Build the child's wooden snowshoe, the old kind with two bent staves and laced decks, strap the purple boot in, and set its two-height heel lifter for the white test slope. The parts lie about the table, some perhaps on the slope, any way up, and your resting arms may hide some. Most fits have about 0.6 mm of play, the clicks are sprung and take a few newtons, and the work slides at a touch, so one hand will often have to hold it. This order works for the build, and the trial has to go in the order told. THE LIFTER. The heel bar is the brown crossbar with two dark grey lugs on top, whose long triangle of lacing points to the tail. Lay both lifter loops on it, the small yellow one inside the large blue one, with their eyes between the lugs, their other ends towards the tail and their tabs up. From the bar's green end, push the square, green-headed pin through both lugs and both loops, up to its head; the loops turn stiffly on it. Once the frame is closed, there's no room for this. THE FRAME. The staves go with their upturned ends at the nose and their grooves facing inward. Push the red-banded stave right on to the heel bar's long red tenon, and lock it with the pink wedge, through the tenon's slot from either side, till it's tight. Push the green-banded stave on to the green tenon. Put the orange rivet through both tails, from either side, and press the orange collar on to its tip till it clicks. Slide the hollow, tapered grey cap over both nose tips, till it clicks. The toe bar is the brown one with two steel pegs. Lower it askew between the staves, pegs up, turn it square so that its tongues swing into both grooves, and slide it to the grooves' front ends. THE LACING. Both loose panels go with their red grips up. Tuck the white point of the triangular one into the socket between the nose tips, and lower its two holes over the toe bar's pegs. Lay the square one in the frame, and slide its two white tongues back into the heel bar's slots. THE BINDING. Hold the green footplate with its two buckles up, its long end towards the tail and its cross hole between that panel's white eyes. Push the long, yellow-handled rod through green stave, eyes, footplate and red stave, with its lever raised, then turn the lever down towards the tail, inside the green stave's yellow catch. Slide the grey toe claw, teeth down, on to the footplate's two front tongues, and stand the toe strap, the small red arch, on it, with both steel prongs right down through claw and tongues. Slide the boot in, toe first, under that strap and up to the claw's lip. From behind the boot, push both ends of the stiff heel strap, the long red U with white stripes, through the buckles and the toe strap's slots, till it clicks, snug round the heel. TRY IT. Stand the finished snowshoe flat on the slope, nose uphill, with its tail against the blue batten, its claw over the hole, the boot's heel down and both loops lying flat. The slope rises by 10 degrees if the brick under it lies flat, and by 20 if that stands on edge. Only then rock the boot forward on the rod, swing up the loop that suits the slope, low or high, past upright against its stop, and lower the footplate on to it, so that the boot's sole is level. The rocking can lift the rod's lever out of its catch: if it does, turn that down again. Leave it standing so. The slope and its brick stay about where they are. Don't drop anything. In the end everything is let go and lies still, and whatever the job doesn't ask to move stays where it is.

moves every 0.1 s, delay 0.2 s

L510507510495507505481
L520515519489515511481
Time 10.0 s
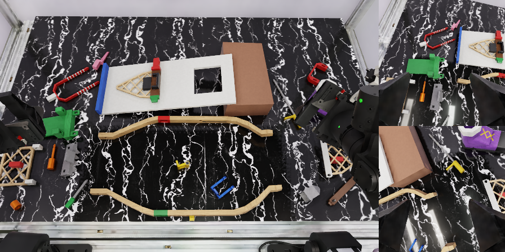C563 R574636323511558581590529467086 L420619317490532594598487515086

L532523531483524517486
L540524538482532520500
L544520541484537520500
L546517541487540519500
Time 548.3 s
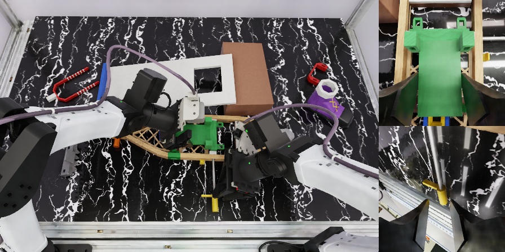C563 R522675290443582499582557493029 L507674329583556500498503400058

hold
L502499501
L502499501
L502499501
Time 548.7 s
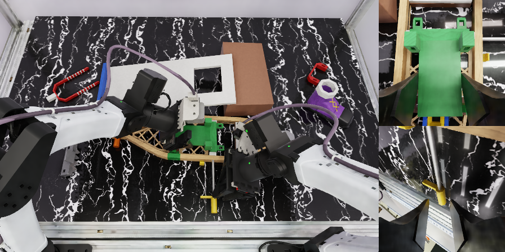C563 R522675290443582500582557493029 L507674328583556499497502400058

R499485497501501492500 L502499501
R497469494503502485500 L502499501
R495448490506504475500 L501499501
R491431490509505469500 L501499501
R496448487514508466500 L501499501
R505473483516512463500 L501499501
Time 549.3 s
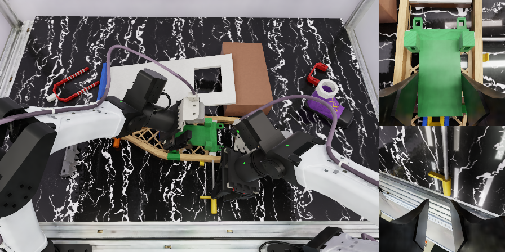C563 R518663288456590506590544498029 L507674328583556499497502400058

R514513481522513464500 L501499501
R515535487528514467500 L501499501
R510538498531512475500 L501499501
R509537504530511481500 L501499501
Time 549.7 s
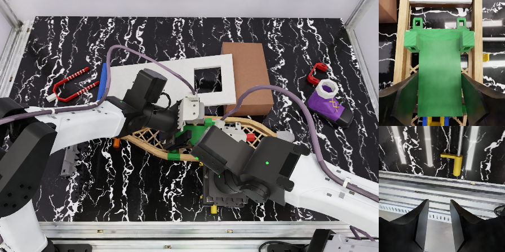C563 R515660280485596523599516501029 L507674328583556499497502400058

R505521512523510489500 L501499501
R501507515517507496500 L501499501
R501498513511505499500
R502497510508503498500
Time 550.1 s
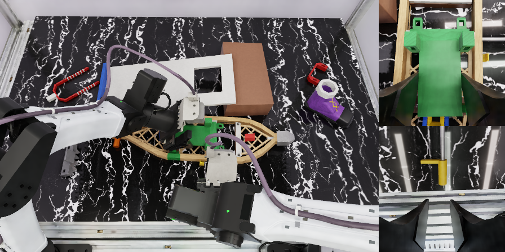C563 R517670279502591542600500496029 L507674328583556499497502400058

R504499506506502497500
R504499505505501497500
R504500503503500497500
R503500501502499497500
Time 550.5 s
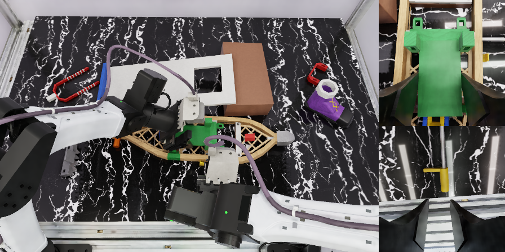C563 R517669281502588547600501493029 L507674328583556499497502400058

R503501499
R502500499
R501500499
hold
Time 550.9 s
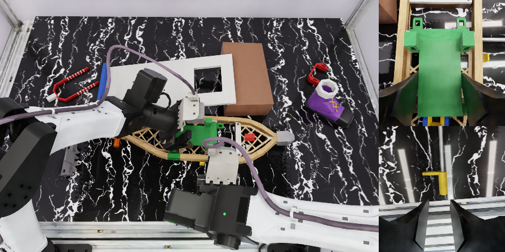C563 R517669282503587549600500493029 L507674328583556499497502400058

hold
hold
hold
hold
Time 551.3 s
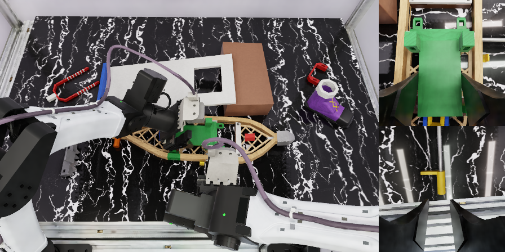C563 R517669281504587549600499494029 L508674328583556499497503400058

R500508502501499498500
R500516505503498496500
R500520506504498495500
R500520507504498496500
R499516507503498498500
R498512508503498500500
R499510508502498500500
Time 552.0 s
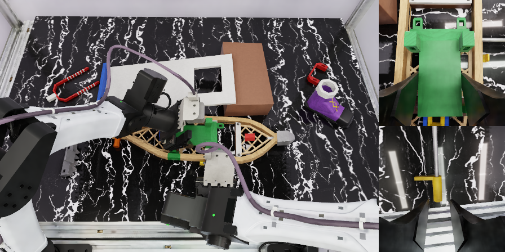C563 R518675283509586550600493494029 L508674328583556499497503400058

R499509507
R500509507
R501510509
R502510509
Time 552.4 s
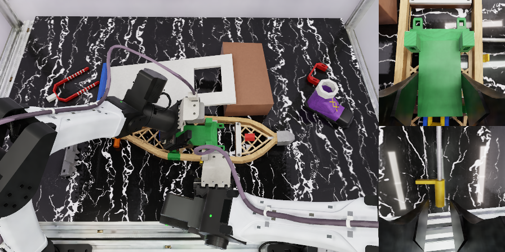C563 R517677283508586551600493496029 L508674328583556499497503400058

R502507508
R501504505
R501502504
R502502504
